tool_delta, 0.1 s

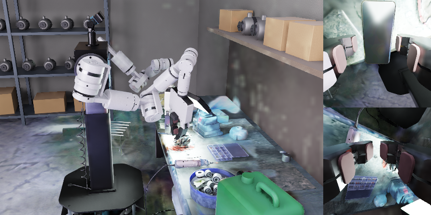R 82 740 1579, -6 93 35, -46 -34 82, 25. L 51 880 2004, 0 100 1, -24 1 -97, 100. Camera 914, 0 34 94, 100 0 0

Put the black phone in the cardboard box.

R500500500500500500499 L498500502500500500501
